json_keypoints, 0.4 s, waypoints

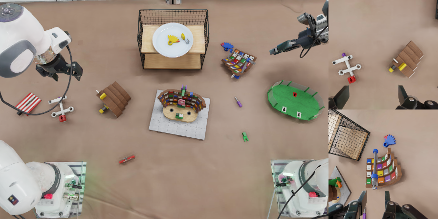R 530 -444 161, 6 64 -76, 36 -73 -58, 32. L 359 415 278, 0 1 -100, 1 -100 -1, 78. Camera -41 28 1065, 32 2 -95, -1 -100 -3
{"right": {"points": [522.3, -520.7, 252.6, 520.6, -424.7, 176.1, 539.4, -462.6, 145.8]}, "left": {"points": [359.5, 414.1, 397.6, 359.5, 365.9, 277.3, 358.6, 463.7, 277.9]}}

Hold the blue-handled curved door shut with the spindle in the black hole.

{"right": {"points": [547.3, -551.8, 187.4, 545.9, -449.2, 119.9, 564.5, -484.6, 86.1]}, "left": {"points": [359.4, 414.0, 397.6, 359.4, 365.9, 277.3, 358.5, 463.7, 277.9]}}
